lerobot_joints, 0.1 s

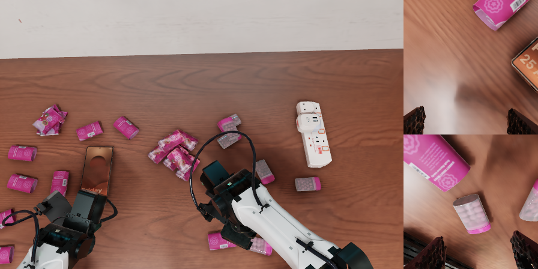R joints 33 89 54 -67 6 -26, 176 -160 87, -13 -21 -97, 86 -52 -1, 55. L joints -20 68 26 -34 -29 -58, 210 274 60, 35 41 -84, 70 -72 -7, 60. Camera 53 -43 920, 42 -2 -91, -3 -100 0
{"right_j1.pos": 33.4, "right_j2.pos": 88.7, "right_j3.pos": 53.9, "right_j4.pos": -67.5, "right_j5.pos": 5.6, "right_j6.pos": -25.9, "right_grip.pos": 57, "left_j1.pos": -19.6, "left_j2.pos": 68.0, "left_j3.pos": 26.0, "left_j4.pos": -34.4, "left_j5.pos": -29.4, "left_j6.pos": -57.9, "left_grip.pos": 63}

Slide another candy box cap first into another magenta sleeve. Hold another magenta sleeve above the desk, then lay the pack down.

{"right_j1.pos": 35.4, "right_j2.pos": 81.9, "right_j3.pos": 46.7, "right_j4.pos": -64.4, "right_j5.pos": 7.7, "right_j6.pos": -39.5, "right_grip.pos": 57, "left_j1.pos": -1.1, "left_j2.pos": 79.3, "left_j3.pos": 36.2, "left_j4.pos": -35.3, "left_j5.pos": -35.6, "left_j6.pos": -72.1, "left_grip.pos": 64}
